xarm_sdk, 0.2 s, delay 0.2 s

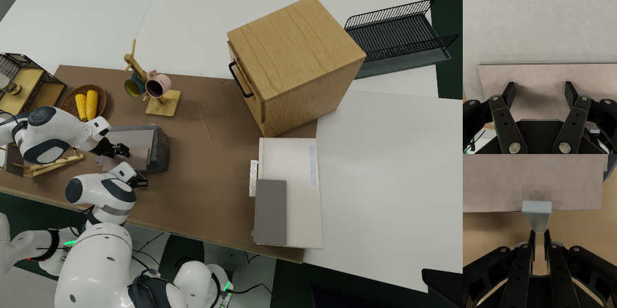R 349 -43 69, 28 4 -96, 17 -98 1, 14. L 431 56 137, 1 -1 -100, 19 -98 2, 71. Camera 255 -583 921, 30 20 -93, 20 -97 -15
right.set_servo_cartesian([348.9, -43.1, 69.3, 179.3, -16.4, 10.3])
right.set_gripper_position(133)
left.set_servo_cartesian([431.4, 56.1, 137.0, 179.1, -0.6, 10.9])
left.set_gripper_position(685)

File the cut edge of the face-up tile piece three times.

right.set_servo_cartesian([350.7, -100.0, 72.7, 179.8, -10.6, 10.8])
right.set_gripper_position(0)
left.set_servo_cartesian([430.3, 51.2, 128.9, 179.6, -0.1, 10.8])
left.set_gripper_position(683)
